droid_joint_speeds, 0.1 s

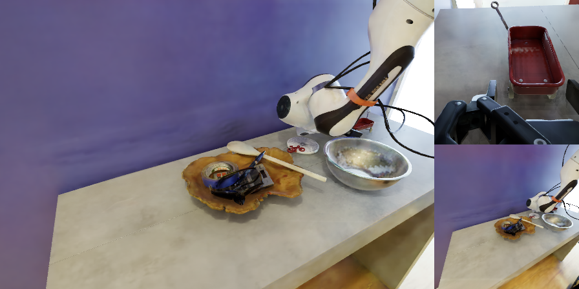R joints 21 62 -5 -86 -51 100 -30, 574 -39 16, -15 -89 -44, -99 16 0, 75. Camera 166 753 424, 74 -42 -52, -51 -86 -3

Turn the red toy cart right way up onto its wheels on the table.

[0.04, -0.17, 0.05, -0.05, 0.02, -0.14, -0.05, 0.00]
